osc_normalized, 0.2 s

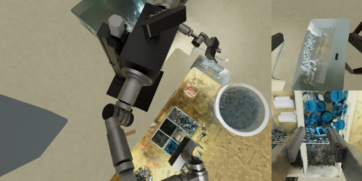R 439 -414 83, 0 0 -100, -24 -97 0, 32. L 603 406 -185, 76 4 -65, 3 -100 -2, 92. Base. Head -40 52. Camera 154 -343 972, -7 17 -98, 92 40 0

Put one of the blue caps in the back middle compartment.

[-0.032, 0.014, -0.136, -0.003, 0.000, 0.027, 0.45, 0.000, 0.000, 0.000, 0.000, 0.000, 0.000, -1.00, 0.000, 0.000, 0.000, 0.000, 0.000]
